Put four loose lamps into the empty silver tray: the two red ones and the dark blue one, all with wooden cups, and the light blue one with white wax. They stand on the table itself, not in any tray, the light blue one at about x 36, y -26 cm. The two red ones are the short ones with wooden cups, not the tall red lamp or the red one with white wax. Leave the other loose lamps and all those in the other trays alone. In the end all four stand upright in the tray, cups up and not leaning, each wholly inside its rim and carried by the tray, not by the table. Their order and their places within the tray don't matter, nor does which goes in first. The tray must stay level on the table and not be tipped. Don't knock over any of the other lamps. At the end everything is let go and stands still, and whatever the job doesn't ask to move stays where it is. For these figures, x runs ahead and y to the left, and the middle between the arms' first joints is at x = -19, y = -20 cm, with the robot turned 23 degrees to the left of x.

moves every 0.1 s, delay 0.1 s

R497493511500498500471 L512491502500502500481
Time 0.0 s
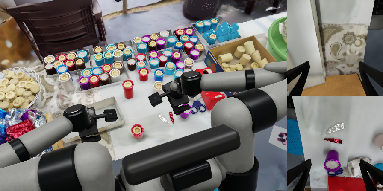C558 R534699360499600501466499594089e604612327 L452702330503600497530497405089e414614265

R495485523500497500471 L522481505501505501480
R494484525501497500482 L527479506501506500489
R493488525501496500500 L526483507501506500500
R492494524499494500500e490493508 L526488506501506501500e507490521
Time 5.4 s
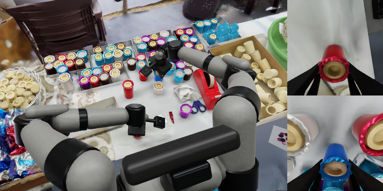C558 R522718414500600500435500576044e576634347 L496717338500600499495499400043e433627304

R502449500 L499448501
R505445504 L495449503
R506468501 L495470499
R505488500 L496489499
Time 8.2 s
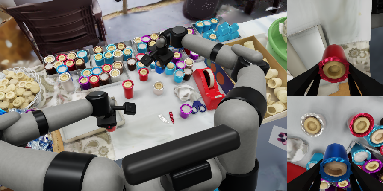C558 R523700414501600498436502577044e579624347 L466699340501600498514498401043e421607282

R496496504 L474499505502495500500
R498499502501500501490 L470499504501494500500
R498500500 L461499506501491501500
R499500500500500500504 L473500504500494500500
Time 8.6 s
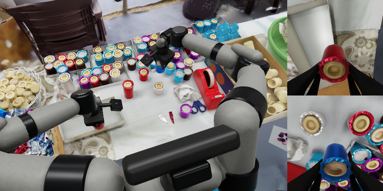C558 R523699415500600499436500577044e579624347 L454699342499600500523500403043e419605277

L476500503500496499500
R499501499500500500490 L471501502500495499500
R500502499 L460500504501493500500
R500501499499500500504 L473501502500495500500
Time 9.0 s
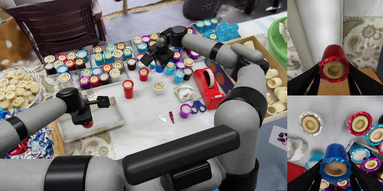C558 R522699415500600500436500577044e579624347 L442699343500600500530500405043e418604273

L479501502500497500500
R500500500500500500490 L478502502500497499500
L472506504500497500500
R501500500500500500504 L471511502500497500500
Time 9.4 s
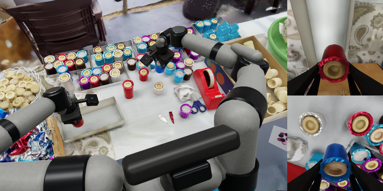C558 R523699415500600499436500577044e579624347 L432699344500600500536500407043e418604271

L483521501
R501500500500500500490e498495500 L489526501
R491493490e499490499 L496529502
R480485483500502500504 L502528504
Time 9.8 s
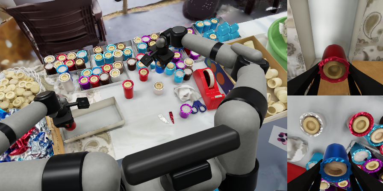C558 R523700414500600499436501577044e579623347 L424705343501600498539498408043e417607271

R481486486 L504518505
R484486486501502500490 L502513504
R484487481500504499490 L501512505
R486490483499502499504 L500508506
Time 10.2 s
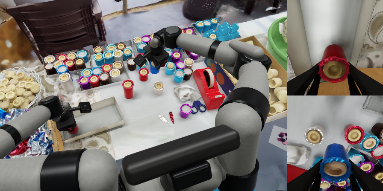C558 R515694408499600500438499579044e578619346 L425714343501600498539498408043e416611273

R485488485499503500500 L502508503
R483489481499504499490 L501507505
R479491476499503499490 L501505505502501501518
R477492478499503500504 L502503505502501501518
